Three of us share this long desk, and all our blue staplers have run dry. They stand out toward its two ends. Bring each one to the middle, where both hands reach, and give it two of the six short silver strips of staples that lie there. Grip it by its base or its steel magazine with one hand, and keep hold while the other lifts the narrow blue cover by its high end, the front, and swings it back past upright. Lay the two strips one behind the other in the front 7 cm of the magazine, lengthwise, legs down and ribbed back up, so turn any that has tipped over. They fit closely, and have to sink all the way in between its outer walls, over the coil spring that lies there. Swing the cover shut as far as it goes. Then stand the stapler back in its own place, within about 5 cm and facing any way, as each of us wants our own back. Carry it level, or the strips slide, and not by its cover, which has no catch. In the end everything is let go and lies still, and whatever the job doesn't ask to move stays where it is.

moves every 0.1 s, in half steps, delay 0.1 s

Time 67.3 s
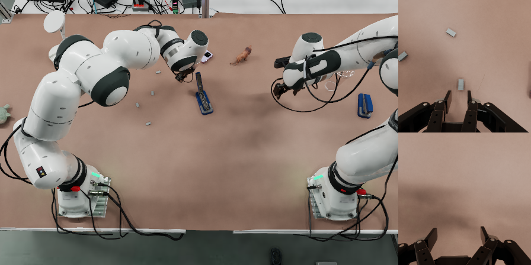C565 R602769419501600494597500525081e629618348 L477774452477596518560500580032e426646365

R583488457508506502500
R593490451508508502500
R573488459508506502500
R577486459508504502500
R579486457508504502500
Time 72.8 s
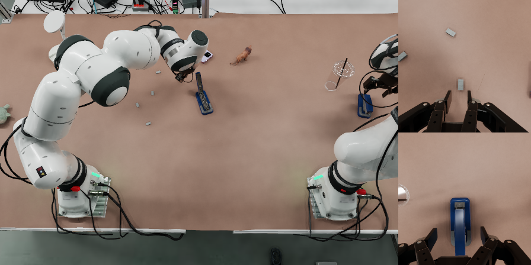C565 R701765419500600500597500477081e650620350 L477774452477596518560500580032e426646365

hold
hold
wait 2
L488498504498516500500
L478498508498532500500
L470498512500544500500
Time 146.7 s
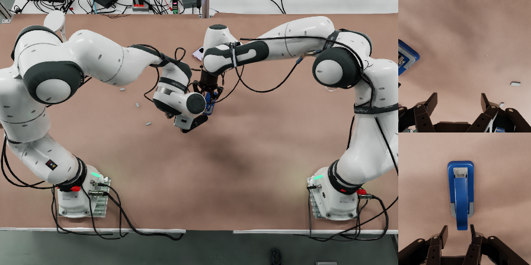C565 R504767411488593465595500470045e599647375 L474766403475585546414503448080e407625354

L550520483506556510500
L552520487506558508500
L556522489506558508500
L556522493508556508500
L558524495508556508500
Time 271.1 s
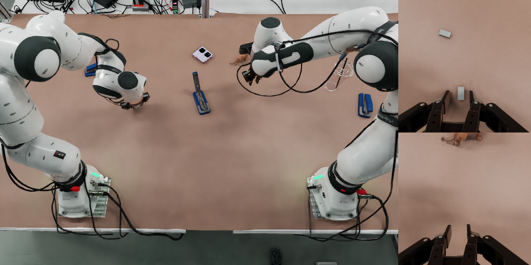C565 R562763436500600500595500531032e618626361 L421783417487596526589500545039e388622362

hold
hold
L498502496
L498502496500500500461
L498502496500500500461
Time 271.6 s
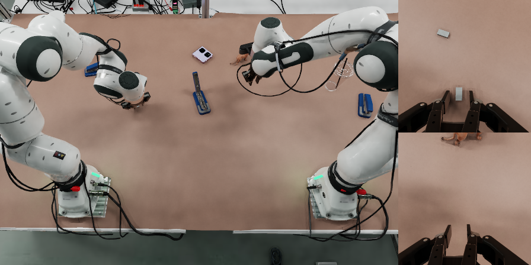C565 R562763436500600500595500531032e618626361 L421783418487596526589500545039e388623362

L498502496500500500462
L500500500
L500500500500500500513
L500498500500500500513
L500496498500500500513
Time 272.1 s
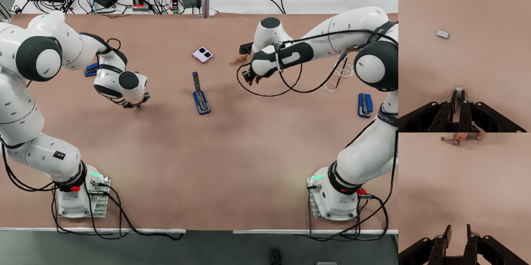C565 R562763436500600500595500531032e618626361 L422783418487595527589499545014e388623362

L500496498500500500505
L500496498
L500496498500500500477
L500496498500500500477
L500496498500500500478
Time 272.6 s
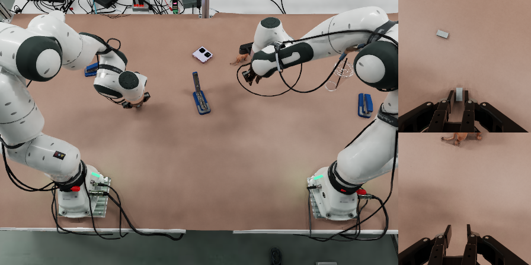C565 R562763436500600500595500531032e618626361 L422782418487595527589499545017e388623362

L500496498500500500490
L500496498500500500490
L500496498500500500490
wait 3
L498496498
L496478496
L494458492498498502490
L506436492496500502490
L516418492
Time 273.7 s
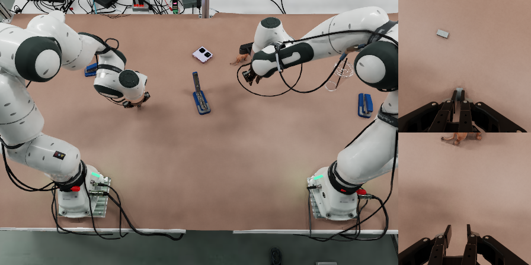C565 R562763436500600500595500531032e619626360 L423781418488596525589499546010e388622361

L538428491498506500490
L556446489496506500490
L566468487494508500490
L576484489490508500490
L586490495490508500490
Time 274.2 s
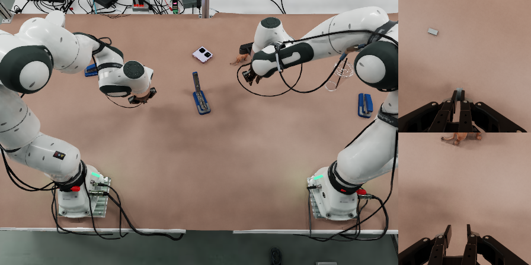C565 R562763436500600500595500531032e619626360 L433771416491597522590498544010e388618353

L592492501488508500490
L596498503488506500490
L600504503486506498490
L600508503486506498490
L602510503484508498490
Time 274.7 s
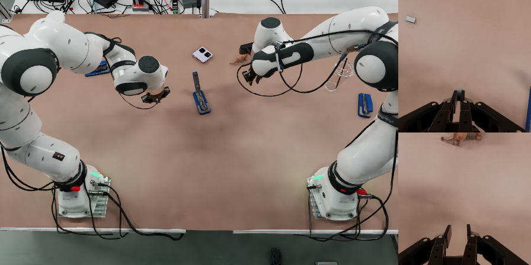C565 R562763436500600500595500531032e619626360 L450768414494598517591498541010e392619354

L602508503484508498490
L602508503484508498490
L604506501484506498490
L606506500484506498490
L606506500484506498490
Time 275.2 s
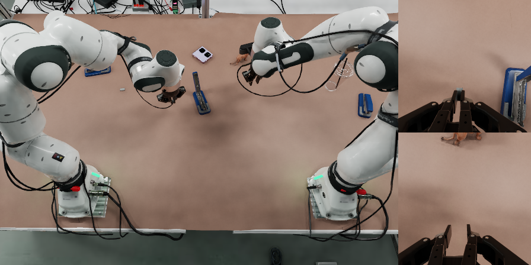C565 R562763436500600500595500531032e619626360 L468768413497599510593499537010e397624360

L606506500484506496490
L606506500484506496490
L604506501484506496490
L598506501484506498490
L588506501484506498490
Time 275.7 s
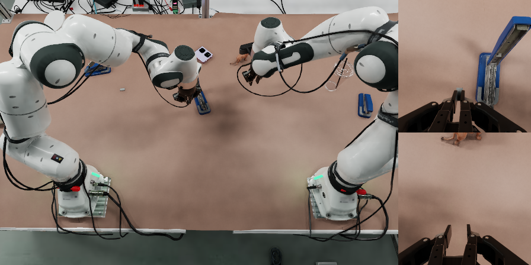C565 R562763436500600500595500531032e619626360 L486767412500600504594499534010e403630366

L576506503486506498490
L564506503486504498490
L552506503488504500490
L542506503490504500490
L532512502490502500490
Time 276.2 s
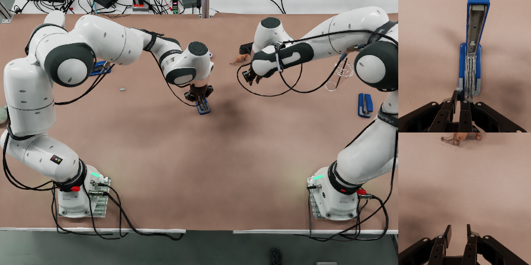C565 R562763436500600500595500531032e619626360 L498767412501600499595499532010e407635370

L524516502492502500490
L518520502492502500490
L516522502492502500490
L516524504494502500490
L514518504494502500490
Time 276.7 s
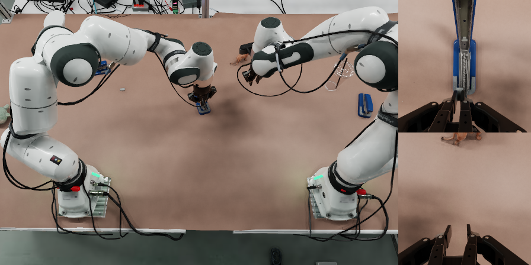C565 R562763436500600500595500531032e619626360 L501769412502600497595499532010e409638372

L510514506
L508510508
L506506508
L506506508
L506506508
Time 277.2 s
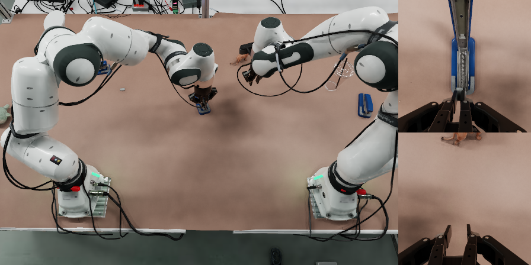C565 R562763436500600500595500531032e619626360 L502771411502600496595500531010e410639373

L504506506
L502504504
hold
hold
hold
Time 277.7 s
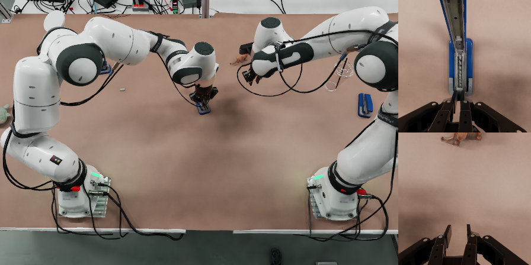C565 R562763436500600500595500531032e619626360 L503772412502600495595500531010e411641374

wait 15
L498506498
L498512496
L498514496
L500514498
L502514500
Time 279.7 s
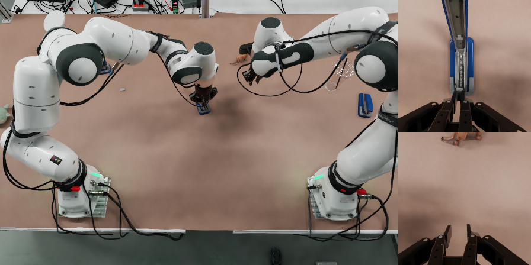C565 R562763436500600500595500531032e619626360 L503772412501600494595501531010e411641374

L502514502
L502514502
L504514504
L504516504
L504516504
L504516504
L504516506
L506514506
L506514506
L506514506
L506514506
L504510504
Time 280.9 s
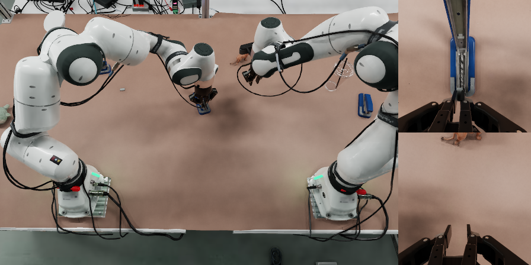C565 R562763436500600500595500531032e619626360 L502773412501600494595501531010e411641375

L504504504
L504500504
L504498504
L502498504
L502498504
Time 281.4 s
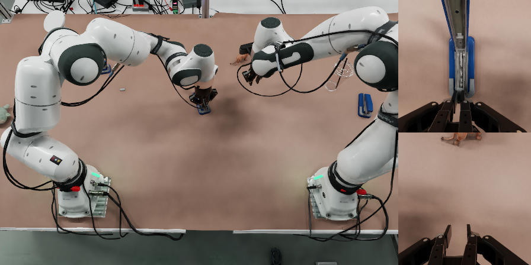C565 R562763436500600500595500531032e619626360 L503774412502600494595500531010e411642375

L502498504
L502498502
L500498502
hold
hold
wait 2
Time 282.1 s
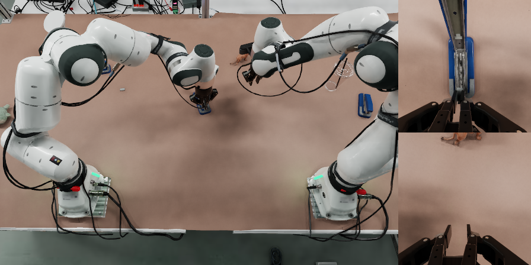C565 R562763436500600500595500531032e619626360 L503774412502600495595500530010e411642375

hold
L498496500
L498494498
L498488498
L498484498
L498486496
L496486496
L498488496
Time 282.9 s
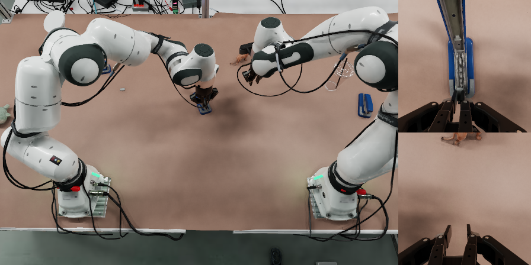C565 R562763436500600500595500531032e619626360 L503774413502600495595500531010e411642375

L500490498500498502490
L500490498
L498492496
L498494496
L496494496
L496494496
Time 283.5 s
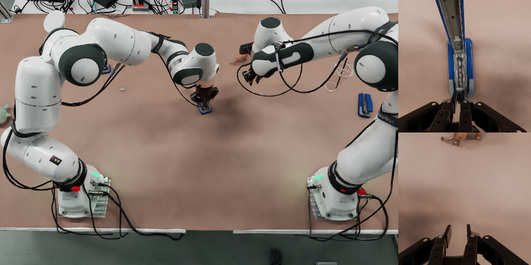C565 R562763436500600500595500531032e619626360 L504773413502600495595500532010e412642375

L496494496
L498496498
L498496498
L498498498
hold
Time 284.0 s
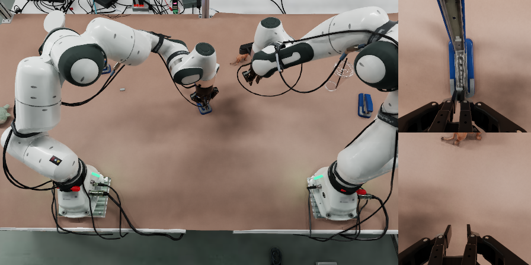C565 R562763436500600500595500531032e619626360 L504772413501600495595500532010e412642374

hold
L498500496
hold
hold
L498500496
hold
L498500496
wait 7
L506502500498496498490
L512504502498492498490
L512504502498492498490
L512504502
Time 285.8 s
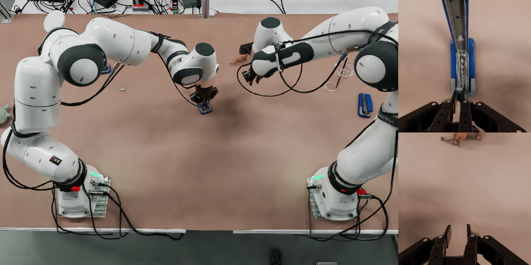C565 R562763436500600500595500531032e619626360 L503772412501600495594501534010e411641374

L512504502
L512504502
L512504502
L510504504
L510504504
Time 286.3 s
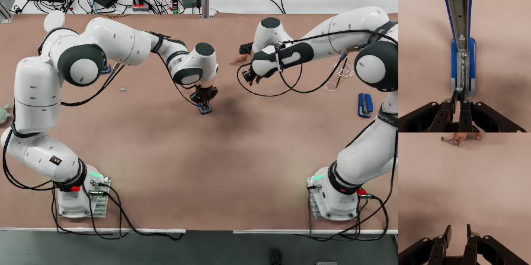C565 R562763436500600500595500531032e619626360 L503772412501600495594501535010e411641374

L510504504
L508504504
L506506504
L504506502
L500506502
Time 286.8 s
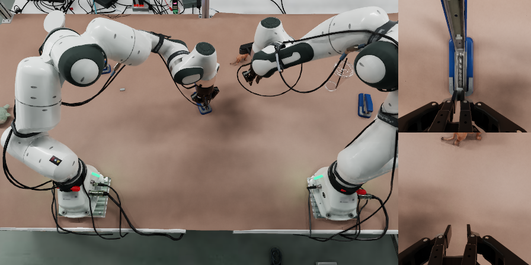C565 R562763436500600500595500531032e619626360 L505772412502600494594500535010e412642374

hold
hold
hold
L498498502
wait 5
L498500500
L498502500
L498502502
L498504500
L498504500
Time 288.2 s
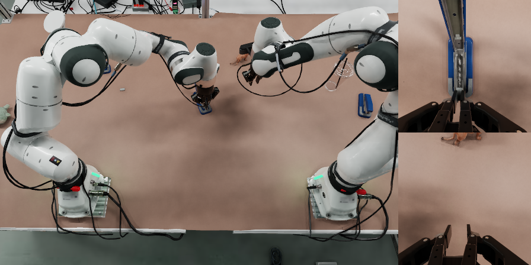C565 R562763436500600500595500531032e619626360 L505773413502600494593500536010e412643375

L498506500
L498506500
L498506500
L500506498
L500506498
L500504498
L500504498
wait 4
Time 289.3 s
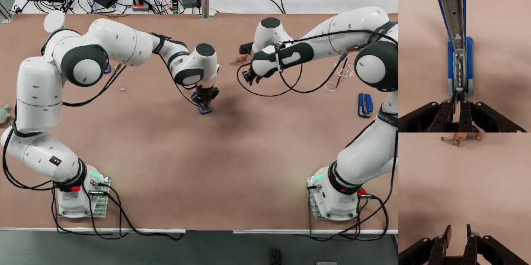C565 R562763436500600500595500531032e619626360 L505774413502600494593500536010e412643375

hold
L498500500500502500514
L498500500500502500514
L498498500500500500514
L498496500500500500506
L498484500500500500508
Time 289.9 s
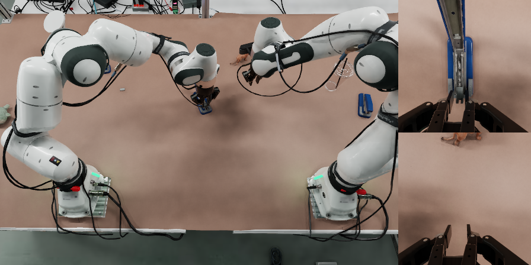C565 R562763436500600500595500531032e619626360 L505774413502600494594500535024e412643375

L498472500500500500508
L470468510504488502508
L440466517506478504500
L428470517506474504500
L410478519506466504500
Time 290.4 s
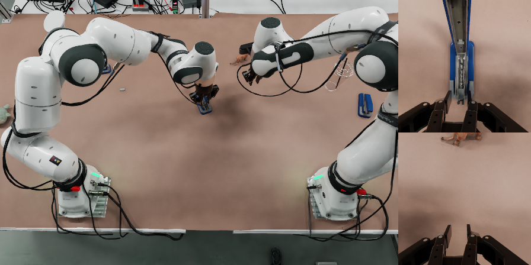C565 R562763436500600500595500531032e619626360 L502772415502600496592500538032e411641374

L400484517508462504500
L398488515508460506500
L394490516508458506500
L394488516508458506500
L398488515508460506500
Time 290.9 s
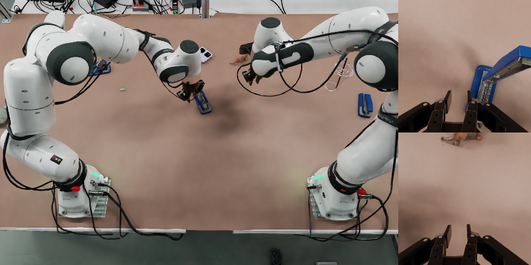C565 R562763436500600500595500531032e619626360 L486772420499600500583501556032e406635371

L398486517508458506500
L398488517508458506500
L400488517508458506500
L398488517508458508500
L398488519508458508500
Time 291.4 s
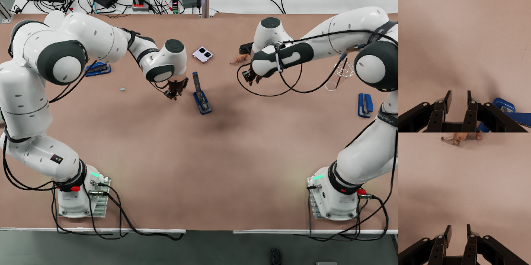C565 R562763436500600500595500531032e619626360 L469773425495600503567501574032e401630368

L402488519508460508500
L400488521508460508500
L398488521508460510500
L402488521508462510500
L400488521508462510500
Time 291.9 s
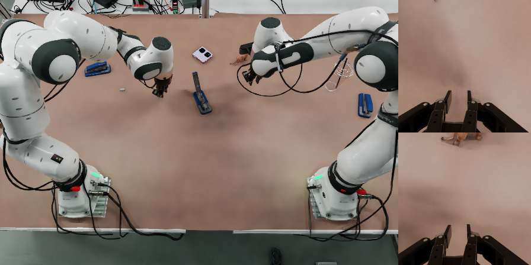C565 R562763436500600500595500531032e619626360 L452774429489599504547502588032e398628366

L398490521508460510500
L400488519508460510500
L398488519506460512500
L398488519506460512500
L400488519504462512500
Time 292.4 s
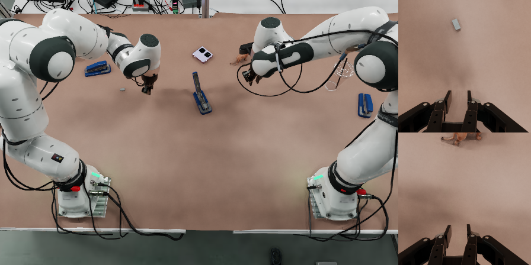C565 R562763436500600500595500531032e619626360 L435775434483598503526501597032e395627366

L400488519504460512500
L400488519504460514500
L406488517502462512500
L430486511502472510500
L440486509502476510500
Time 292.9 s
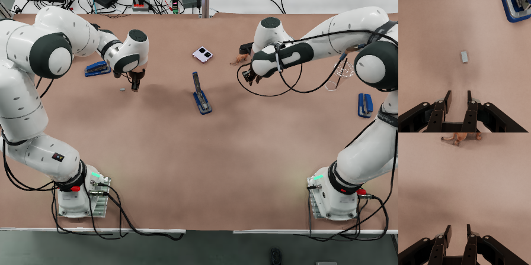C565 R562763436500600500595500531032e619626360 L418776439477597500504501600032e392627367

L450486507502478510500
L454488507502478508500
L458488509502480508500
L460488511500482508500
L466488508500484506500
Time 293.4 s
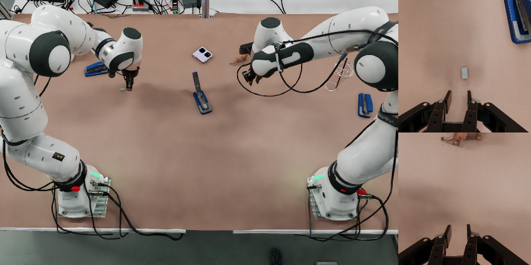C565 R562763436500600500595500531032e619626360 L410776440474597498493501600032e390627368

L470488510500486506500
L474490510500486506500
L476490508500486506500
L478490508500486506500
L484492508500488504500
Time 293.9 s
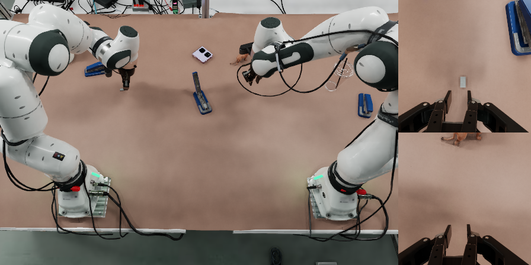C565 R562763436500600500595500531032e619626360 L405776441473596496488501599032e389627368

L488492506500490504500
L492492506500492504500
L494492504500492504500
L494494504500494504500
L494494504500494504500
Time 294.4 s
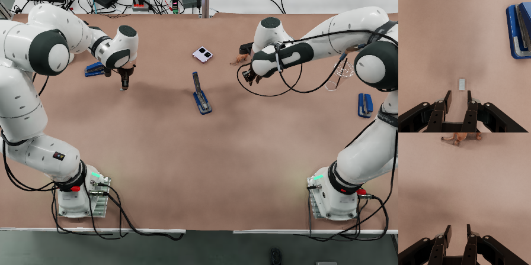C565 R562763436500600500595500531032e619626360 L404775441472596496486500599032e389627369

L496494504
L498496504
hold
hold
hold
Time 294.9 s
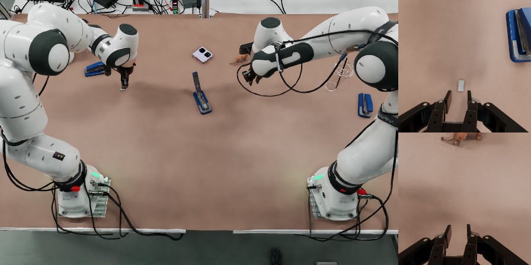C565 R562763436500600500595500531032e619626360 L403774442471596495484500599032e389627369

hold
L494512498500502500507
L488522498500504500507
L484530498500506500507
L482534500500508498500
L484528502502506498500
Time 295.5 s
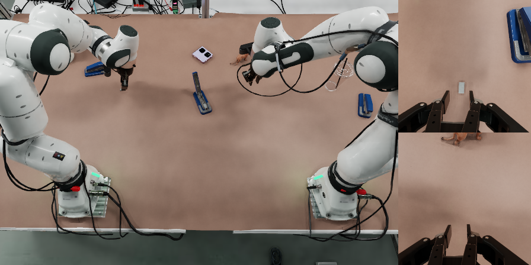C565 R562763436500600500595500531032e619626360 L402776442470595495485501599039e389628370

L488526500502506498500
L494522500502506496500
L498518500
L498516500
L496516500
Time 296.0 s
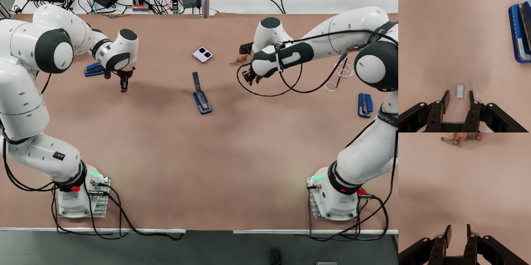C565 R562763436500600500595500531032e619626360 L401781442470595495486501599039e390629372

L496514500
L496512500
L496510502
L496508502
L496508502
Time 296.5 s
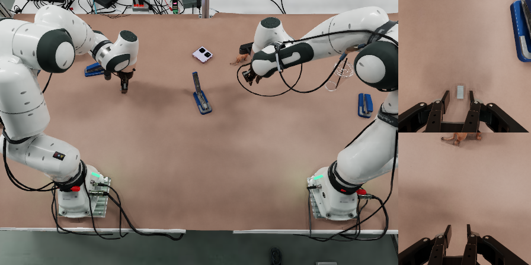C565 R562763436500600500595500531032e619626360 L401782441470595495487501599039e390630373

L496508502
L496508502
L496506502
L496506502
L496506502
L496506500
L496506496
L498506496
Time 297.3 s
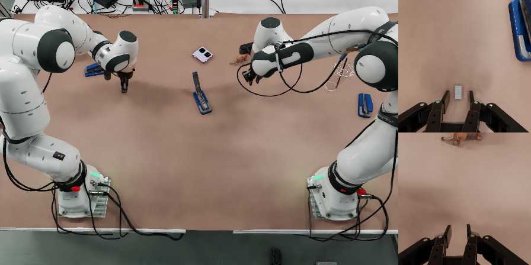C565 R562763436500600500595500531032e619626360 L401783442471596496487500599039e390630373

L498506494
L498506494500500500461
L498506494500500500461
L498506494500500500462
L498508490498500500477
